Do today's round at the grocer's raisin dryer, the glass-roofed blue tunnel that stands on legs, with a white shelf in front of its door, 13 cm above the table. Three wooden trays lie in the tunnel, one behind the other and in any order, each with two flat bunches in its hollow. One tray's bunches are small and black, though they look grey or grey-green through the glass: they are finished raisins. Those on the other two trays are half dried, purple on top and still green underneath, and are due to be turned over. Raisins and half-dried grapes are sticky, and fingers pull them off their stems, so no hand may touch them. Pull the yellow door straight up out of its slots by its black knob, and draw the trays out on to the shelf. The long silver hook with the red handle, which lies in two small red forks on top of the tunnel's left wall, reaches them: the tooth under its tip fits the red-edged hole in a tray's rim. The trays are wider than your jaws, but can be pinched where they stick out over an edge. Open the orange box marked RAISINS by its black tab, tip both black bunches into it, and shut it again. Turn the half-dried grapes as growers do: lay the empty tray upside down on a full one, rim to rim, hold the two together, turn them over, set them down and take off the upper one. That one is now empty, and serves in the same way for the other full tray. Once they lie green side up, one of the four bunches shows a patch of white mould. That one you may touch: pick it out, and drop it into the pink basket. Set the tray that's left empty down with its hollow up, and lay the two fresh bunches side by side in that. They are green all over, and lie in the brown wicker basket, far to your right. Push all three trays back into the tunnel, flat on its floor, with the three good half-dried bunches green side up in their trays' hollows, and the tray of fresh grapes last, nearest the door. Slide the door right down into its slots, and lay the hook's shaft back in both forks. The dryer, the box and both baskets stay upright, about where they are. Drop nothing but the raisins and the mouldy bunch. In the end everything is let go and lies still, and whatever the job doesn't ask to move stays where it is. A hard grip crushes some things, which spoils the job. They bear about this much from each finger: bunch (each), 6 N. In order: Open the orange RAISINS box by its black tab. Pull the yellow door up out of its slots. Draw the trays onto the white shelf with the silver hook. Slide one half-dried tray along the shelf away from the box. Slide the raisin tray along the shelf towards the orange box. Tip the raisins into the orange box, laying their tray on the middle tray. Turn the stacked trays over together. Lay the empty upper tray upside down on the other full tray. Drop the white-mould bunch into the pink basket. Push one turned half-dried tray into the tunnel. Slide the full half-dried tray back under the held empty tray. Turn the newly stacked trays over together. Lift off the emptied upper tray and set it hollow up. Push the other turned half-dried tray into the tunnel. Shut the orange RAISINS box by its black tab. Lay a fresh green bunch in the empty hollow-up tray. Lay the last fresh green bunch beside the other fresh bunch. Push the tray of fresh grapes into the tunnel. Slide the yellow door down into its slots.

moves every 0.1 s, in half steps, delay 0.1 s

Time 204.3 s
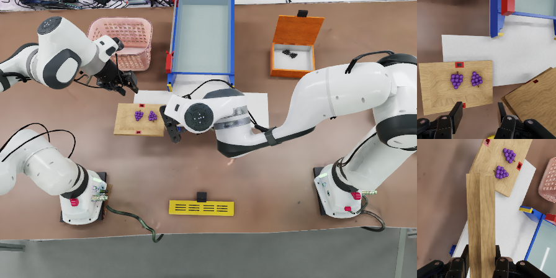C568 R480744375488587548465451580033e602650335 L426735393534594499594466496051e331658297

R513510509545522529490
R511514506546522528490
R508520507546524525490
R507524508547528523490
R502526508547528523490
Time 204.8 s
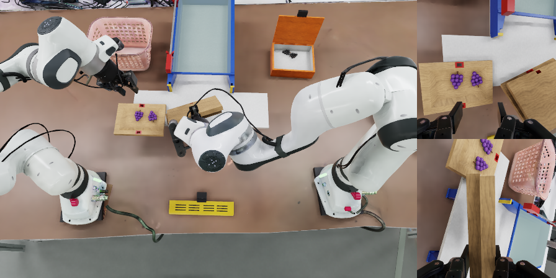C568 R482749377484567573477426563033e600651334 L426735393534594499594466496051e331658297

R500530509548528521490
R497532510548526521490
R492536510549526520490
R488540509549524520490
R486548508550524521490
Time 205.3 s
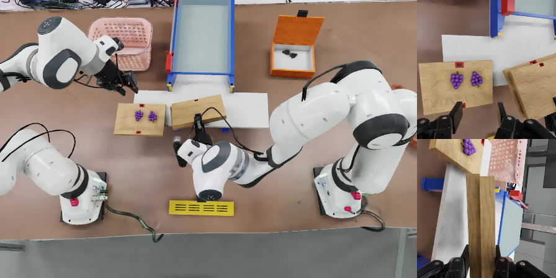C568 R485758378489541590487409540033e586658336 L426735393534594499594466496051e331658297

R487556511551524519490
R488560509549522518490
R489558508546522516490
R490542506537518516490
R490526506531516515490
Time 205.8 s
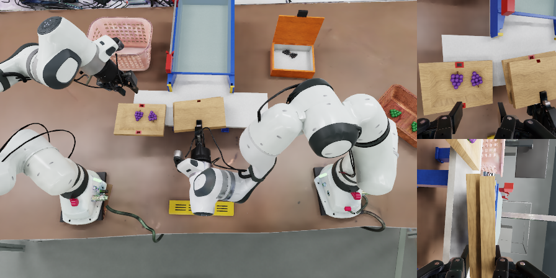C568 R485771379497515599493401514033e566674336 L426735393534594499594466496051e331658297

R493512505528514515490
R494496506522512514490
R495486504516510513490
R496488503511508513490
R499490502508506514490
